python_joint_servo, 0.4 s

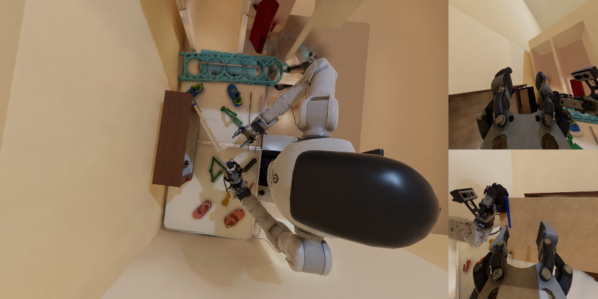R joints -113 -31 59 -112 -65 0 -54, 265 -140 274, 66 68 31, 71 -70 0, 60. L joints 84 -76 -47 -81 93 -7 76, 282 -9 350, 27 -55 79, -79 -60 -15, 46. Camera 323 -55 1189, 1 -4 -100, -99 -12 0
right.servo_j([-1.978, -0.543, 1.029, -1.949, -1.138, -0.005, -0.934])
right.gripper.move(0.060)
left.servo_j([1.462, -1.332, -0.817, -1.420, 1.617, -0.122, 1.329])
left.gripper.move(0.046)

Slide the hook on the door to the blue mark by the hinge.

left.servo_j([1.488, -1.301, -0.822, -1.455, 1.612, -0.122, 1.335])
left.gripper.move(0.050)
